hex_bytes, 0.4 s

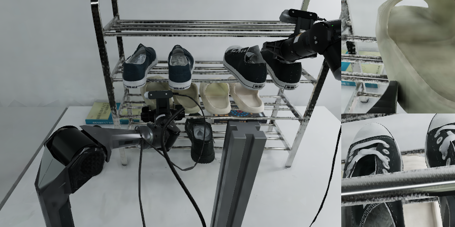R 323 241 679, -2 52 86, 99 14 -6, 3. L -33 438 693, -10 21 97, 99 0 10, 84. Camera 678, 0 56 83, 100 0 0

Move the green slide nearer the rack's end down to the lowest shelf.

7F58017FE800800800FFF8008008008008008008AA
